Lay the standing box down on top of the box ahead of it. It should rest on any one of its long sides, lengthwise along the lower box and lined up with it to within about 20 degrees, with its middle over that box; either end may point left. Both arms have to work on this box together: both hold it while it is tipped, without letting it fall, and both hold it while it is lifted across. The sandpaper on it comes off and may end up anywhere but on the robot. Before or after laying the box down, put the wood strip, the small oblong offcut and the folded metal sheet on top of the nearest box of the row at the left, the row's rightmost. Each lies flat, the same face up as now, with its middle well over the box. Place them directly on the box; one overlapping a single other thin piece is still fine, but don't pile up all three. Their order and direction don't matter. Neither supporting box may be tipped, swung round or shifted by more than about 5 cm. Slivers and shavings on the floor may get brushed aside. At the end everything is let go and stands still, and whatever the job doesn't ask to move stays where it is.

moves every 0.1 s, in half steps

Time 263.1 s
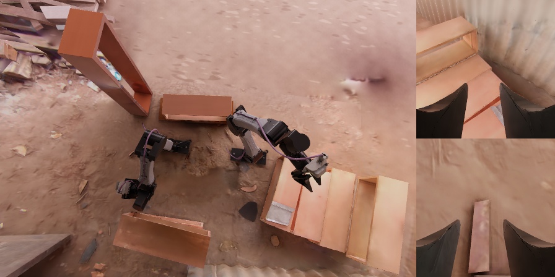C577 R386823258409541510511499599052 L600711255559506419419499441038

hold
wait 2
R494512496
R489524491502502498500
R490536497
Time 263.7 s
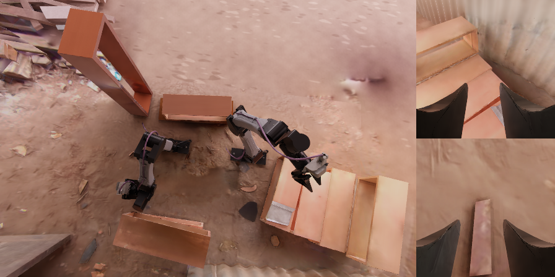C577 R385826257409541511512498599052 L600711255559506419419499441038

R494538496
R496528494
R500526500
R500520502500498498490
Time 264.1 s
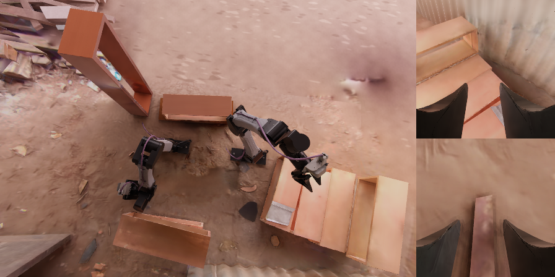C577 R385831257409541511512499599050 L600711255559506419419499441038

R500514500500498500490
R500508500502500498460
R500508502504498498460
R502508498502498496475
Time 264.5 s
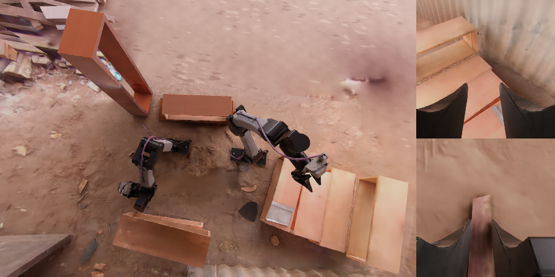C577 R384831257409539512513500599023 L600711255559506419419499441038

R502508498502498496478
R502508498502498496478
R502508500502498496478
R502496498
R502486498
R502466496
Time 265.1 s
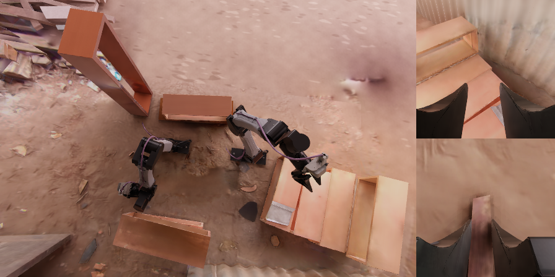C577 R385831258409540513513497599023 L600711255559506419419499441038

R502450494
R497438488492498499490
R492426477486500503490
R490434475484500505490
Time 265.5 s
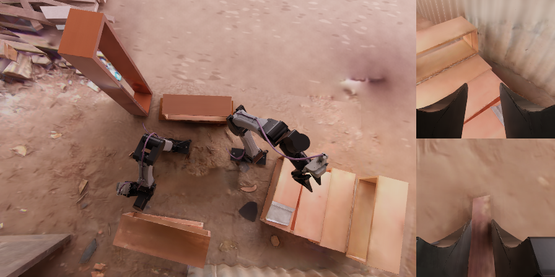C577 R386827259411543514512492599023 L600711255559506419419499441038

R490448475484500507490
R493462481486500507490
R493464481486500507490
R493464482486500505490
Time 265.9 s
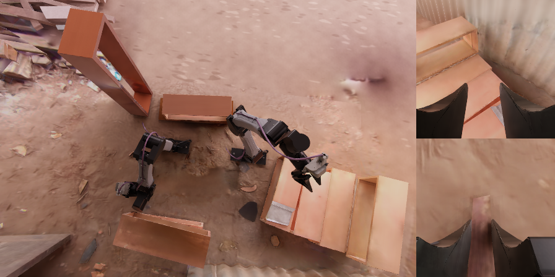C577 R386826259411543514512493599023 L600711255559506419419499441038

R493464482486500505490
R493468482488500505490
R495480488492500505490
R498492496
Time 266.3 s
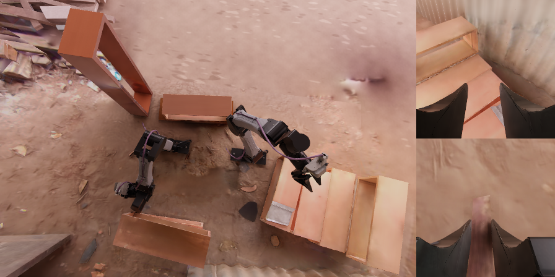C577 R385822257410542511512499599023 L600711255559506419419499441038

hold
hold
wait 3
R520472501502494500490
R540446501504486498490
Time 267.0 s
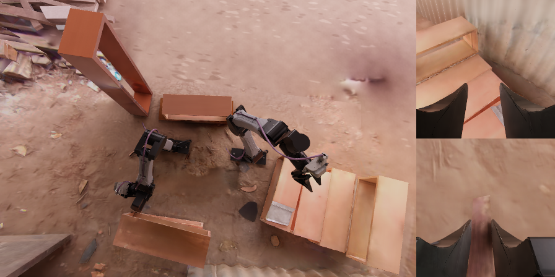C577 R386820258410542511511497599023 L600711255559506419419499441038

R572428497504472498490
R597424489502462496490
R622438491504450494490
R634450496505442492490
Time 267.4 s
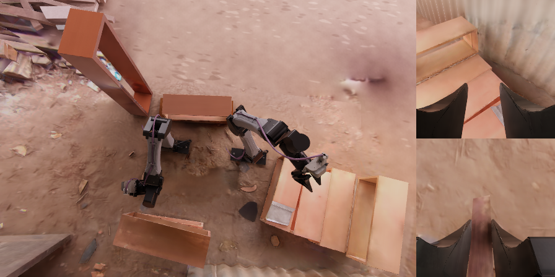C577 R402805257410542490488497599023 L600711255559506419419499441038

R640464496507436491490
R640476496511432491490
R639480484513430491490
R641478475514430493490
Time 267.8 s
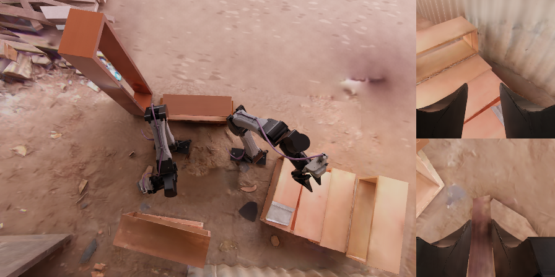C577 R426796255421545458451495587023 L600711255559506419419499441038

R645468459510432493490
R649454449505436492490
R650452447505440492490
R653460448508444495490
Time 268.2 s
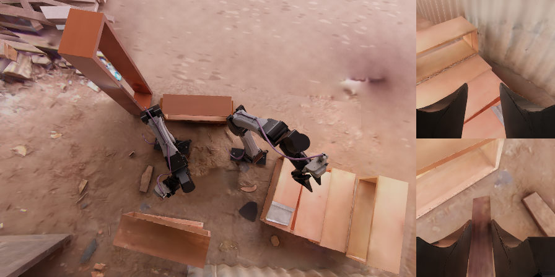C577 R450787246442546433424499565023 L600711255559506419419499441038

R655470452508446497490
R657474458508448497490
R662476462508448495490
R666476466506448496490
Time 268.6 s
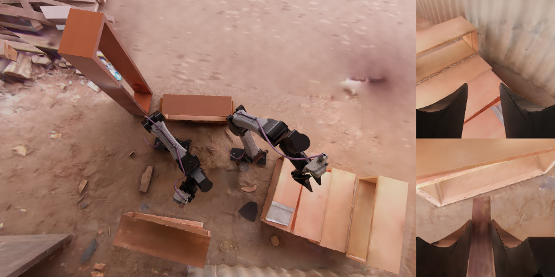C577 R475779239464547419409502542023 L600711255559506419419499441038

R668482473508450497490
R671486479508450499490
R675492485506450500490
R676496493506450500490
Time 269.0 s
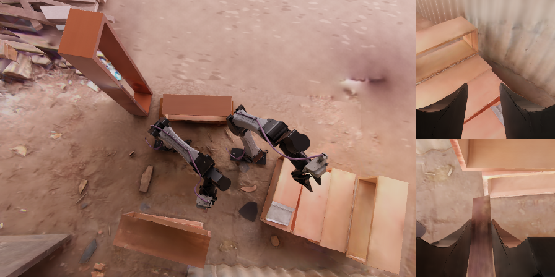C577 R502773235486547413402505518023 L600711255559506419419499441038

R677502501506448502490
R677506507506448502490
R680512515506446504490
R680516521506446504490
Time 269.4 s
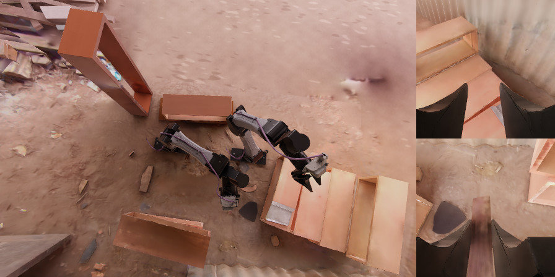C577 R529770235509546412400507493023 L600711255559506419419499441038

R681520531504444506490
R681524537504442506490
R680530545502440506490
R678534549500440506490
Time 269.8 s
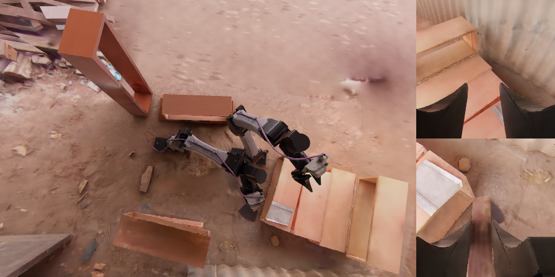C577 R557770239533544416406507467023 L600711255559506419419499441038

R677542555499438508490
R675546559497438508490
R669556562495438508490
R663562564493438509490
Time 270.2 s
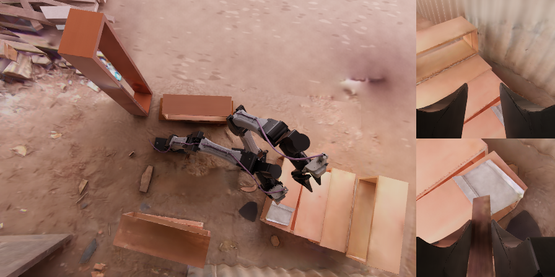C577 R583772246555540426419505442023 L600711255559506419419499441038

R646576553493444509490
R633586540493450509490
R592594525497466510490
R561594515501476508490
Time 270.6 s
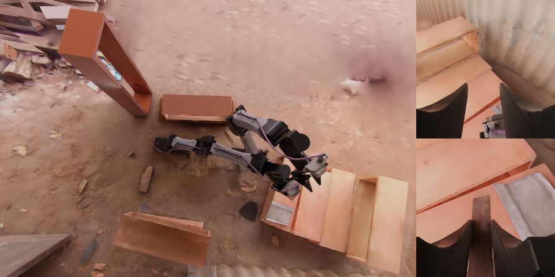C577 R600781249567537436431501428023 L600711255559506419419499441038

R539578513502484506490
R529572514504488506490
R521580512507490512490
R517590513507490514490
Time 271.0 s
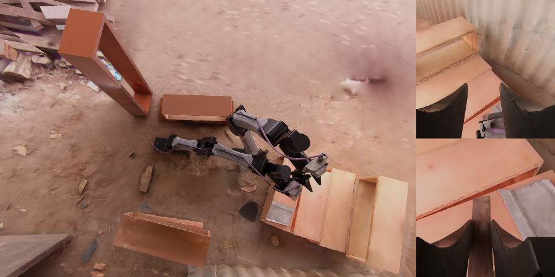C577 R602782248570534437432501426023 L600711255559506419419499441038

R517584513507492514490
R515576513507492512490
R513568513507492512490
R513566515507492510490
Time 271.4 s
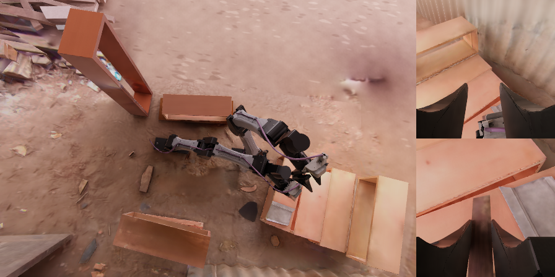C577 R603784248569535437432500426023 L600711255559506419419499441038

R513564515507492510490
R513566515507490510490
R511558513507492510490
R509542511505494508490
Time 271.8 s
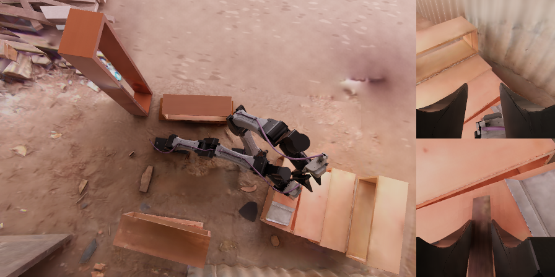C577 R604791249570539440434500424023 L600711255559506419419499441038

R505518508
R502500506
R500494504
R500492504
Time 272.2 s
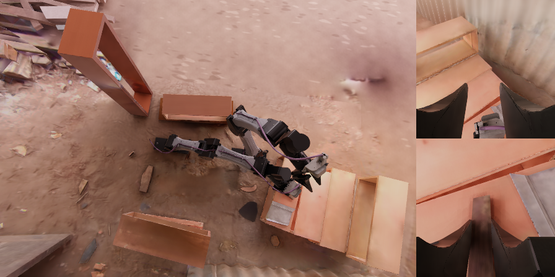C577 R604793250570540441435500424023 L600711255559506419419499441038

R500492502
R500492500
R500492498
R500492500
R500492500
R500492500
R500492500
R500492500
R500492498
R500492500
R500492500
R500492500
R500492500
R500492500500500498524
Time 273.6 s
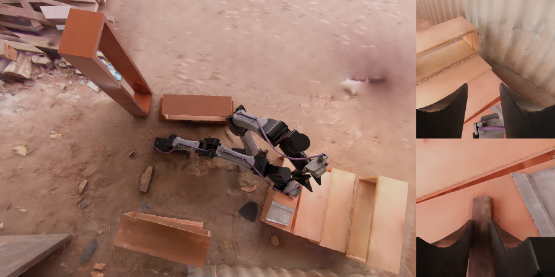C577 R604793250570540441436500424024 L600711255559506419419499441038

R500492500500500498524
R500494498500500498520
R500494500
R500494500
R500494500
R500494500
R498486502
R494478504
R490460507
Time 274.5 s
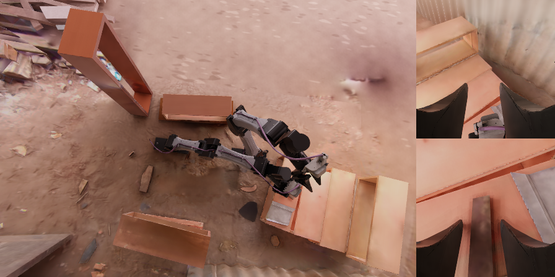C577 R604793250569541441435499424045 L600711255559506419419499441038

R487442511
R485420515
R485398517497500492500
R447398514508498497500
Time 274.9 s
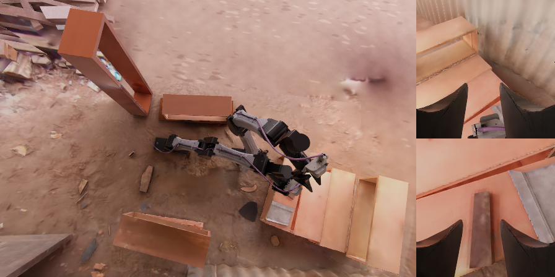C577 R601787253568545442436498423045 L600711255559506419419499441038

R410408509518494503500
R378438503529494508500
R357474493537496511500
R347516489541500515508
